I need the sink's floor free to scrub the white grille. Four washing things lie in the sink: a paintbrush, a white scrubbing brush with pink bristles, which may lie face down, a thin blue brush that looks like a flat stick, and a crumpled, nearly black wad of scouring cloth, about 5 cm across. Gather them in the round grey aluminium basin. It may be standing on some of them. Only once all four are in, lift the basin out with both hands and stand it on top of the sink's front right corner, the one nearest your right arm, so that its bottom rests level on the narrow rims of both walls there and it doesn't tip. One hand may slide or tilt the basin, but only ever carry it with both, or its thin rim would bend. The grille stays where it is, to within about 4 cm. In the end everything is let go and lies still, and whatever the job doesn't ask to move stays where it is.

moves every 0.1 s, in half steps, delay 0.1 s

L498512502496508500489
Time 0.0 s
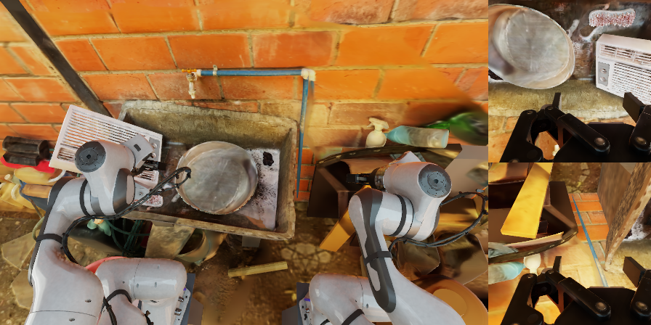C558 R602698358503588548400499508089e575656211 L421701372503588547400499508089e425656222

L496524502494514500489
L494546506488528501492
L491564507482538501500
L493576512478546502500
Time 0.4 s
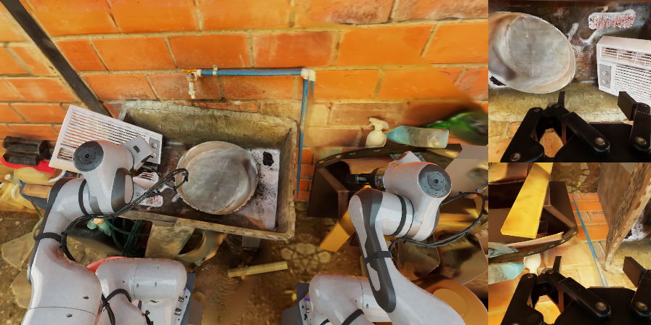C558 R602698358503588548400499508089e575656211 L420706372507590544402499517078e422654225

L493582515476550504500
L491582517475552506500
L486578519477552508500
L482572523479552510500
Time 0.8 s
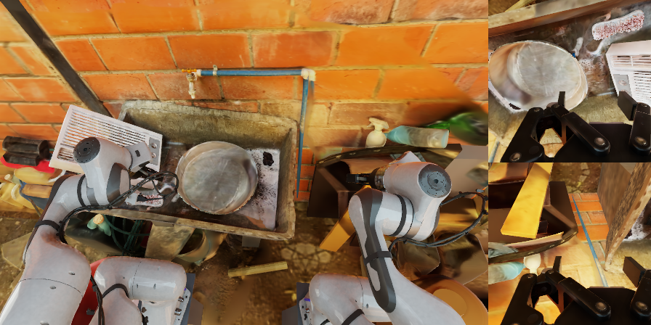C558 R602698358503588548400499508089e575656211 L419719372515594531409501541078e416647233

L480570525479552510500
L478572526479550512500
L478574526479550514500
L478574526481552517500
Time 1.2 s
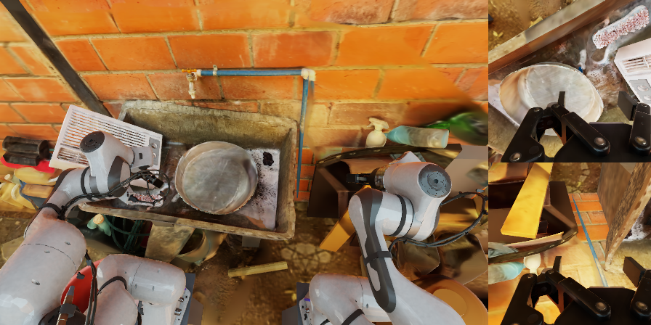C558 R602698358503588548400499508089e575656211 L418729373517597519420502559078e412641244

L476576528483552519500
L476576530485552519500
L474576530485552519500
L474578528484552521500
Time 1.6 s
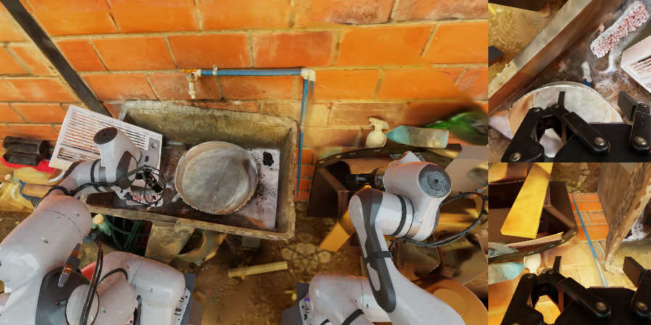C558 R602698358503588548400499508089e575656211 L416742374513599505439504579078e411634260

L474578528486552521500
L474578528488552523500
L474578528488552523500
L472578528490552523500
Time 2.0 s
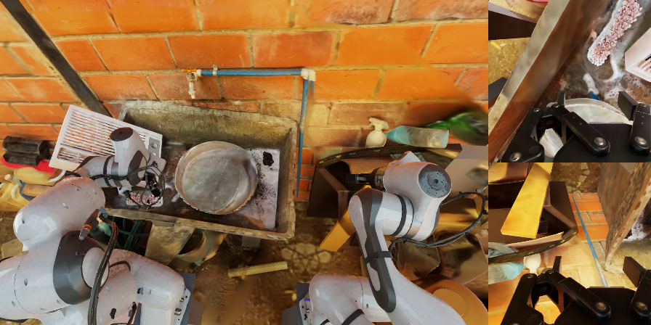C558 R602698358503588548400499508089e575656211 L414754376504600497460504591078e413631274

L472580528490552523500
L476556524494538520500
L476552522495534518500
L478546522497534518500
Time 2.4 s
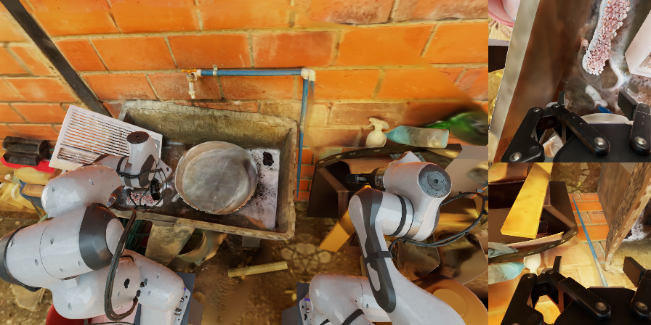C558 R602698358503588548400499508089e575656211 L412764377494600493478506597078e418629286

L478542520497534516500
L483532517499526512500
L485528515499522510500
L487524515499520510500
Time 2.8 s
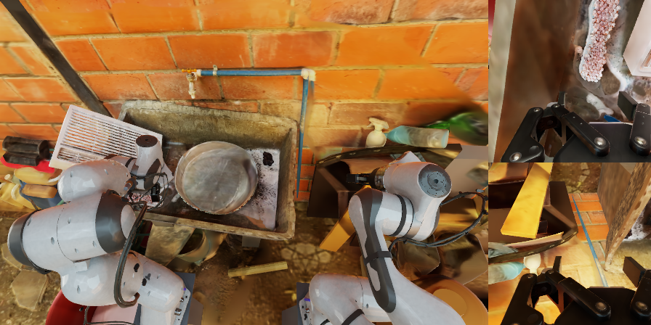C558 R602698358503588548400499508089e575656211 L410770378487599493490506599078e421629293

L489522513499520510500
L489522511499520510500
L491520511499518508500
L491520509501518508500
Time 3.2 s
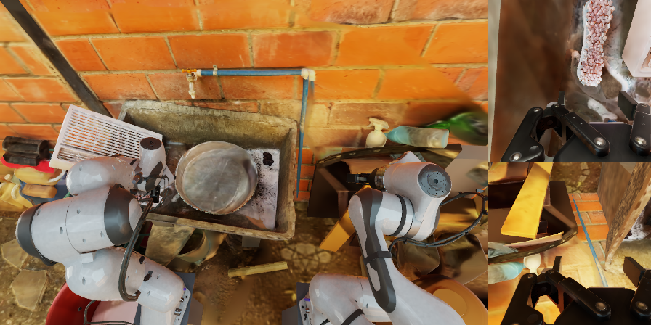C558 R602698358503588548400499508089e575656211 L409773378483598493497507600078e423630297

L493520510501518508500
L495516508502514506500
L498512506500510504500
L500506506500508502500
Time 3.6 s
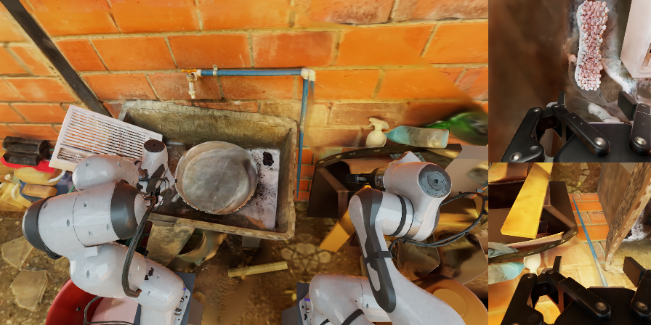C558 R602698358503588548400499508089e575656211 L408776379480598494502507600078e424630299

L500502506502508502500
L502500506502506500500
L502500506502506500500
hold
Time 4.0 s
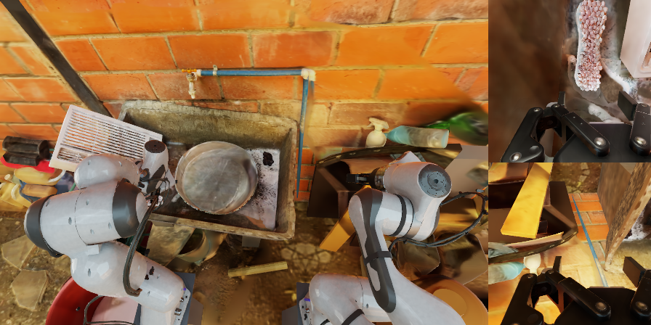C558 R602698358503588548400499508089e575656211 L408776379480598494503507600078e424630300

hold
hold
hold
hold
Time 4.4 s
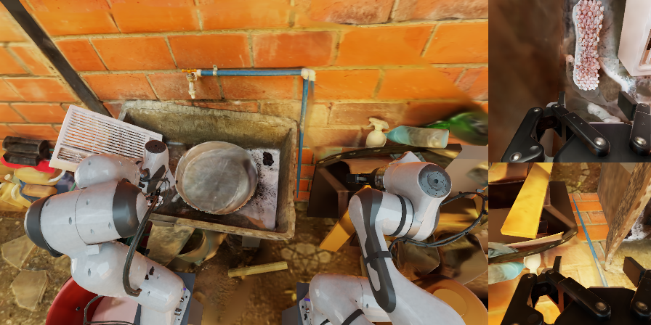C558 R602698358503588548400499508089e575656211 L408776380479598495505506600078e424630301

hold
L492516497502500494500
L488530499505502490500
L484556497507502483500
L484570495508502479500
L482570495508500481500
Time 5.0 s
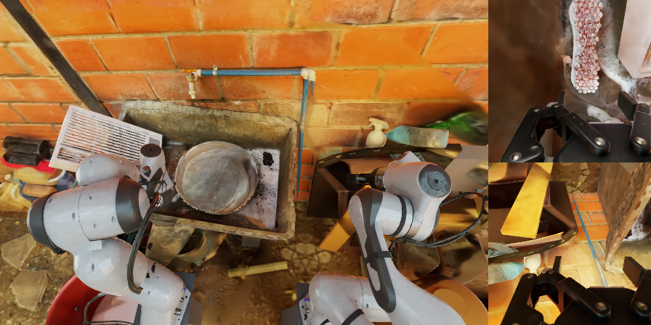C558 R602698358503588548400499508089e575656211 L407781380487599499508502600078e425631304

L482566497505500488500
L488556499502498494500
L498548502
L502538504
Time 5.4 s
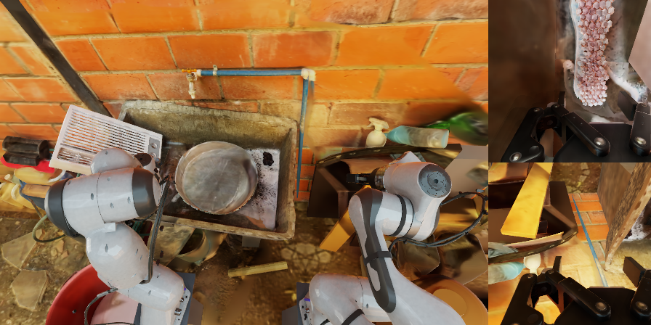C558 R602698358503588548400499508089e575656211 L404790379491600502509499600078e428634313

L502532504
L500528506
L499524508
L499520510
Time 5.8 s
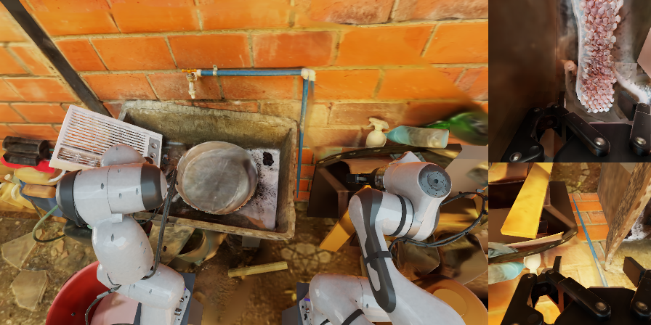C558 R602698358503588548400499508089e575656211 L404794378491600502509499600078e430636318

L501518510
L501518510
L501516510
L501512510
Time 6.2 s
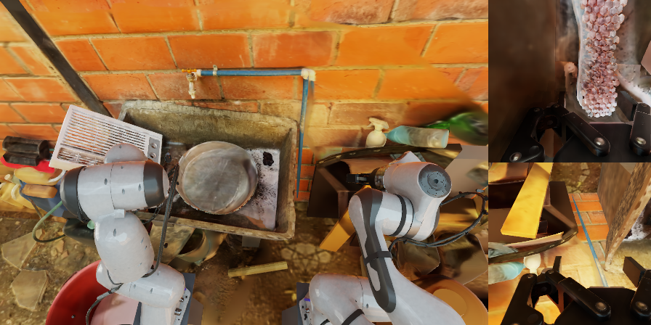C558 R602698358503588548400499508089e575656211 L404796378491600502509499600078e430637320

L503508510
L503506508
L503506508500496498460
L504506506500498498460
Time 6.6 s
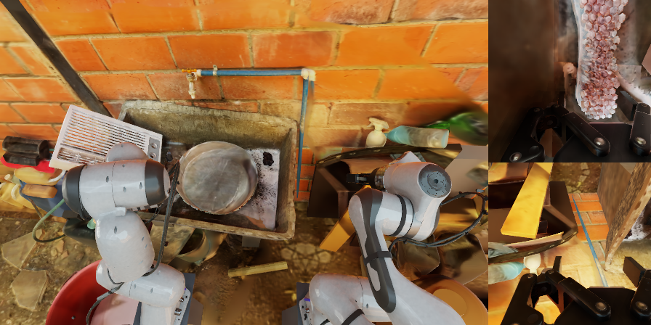C558 R602698358503588548400499508089e575656211 L404797379491600502509499600074e430638321

L502504504500498498460
L500502502500498498460
L500504500498500500460
L502500496498500500460e504502504
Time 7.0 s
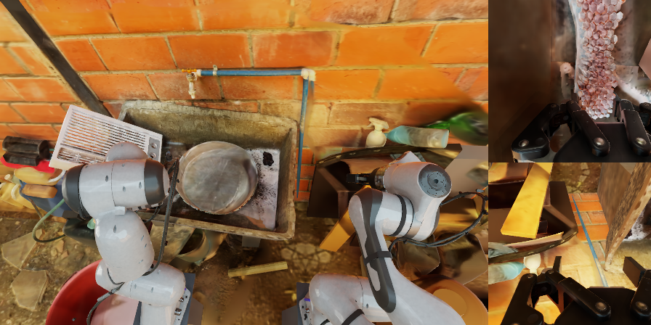C558 R602698358503588548400499508089e575656211 L404797380492600502508498600047e430638322

L502500496498500500460
L502500496498500500460
L502500496
L502500496
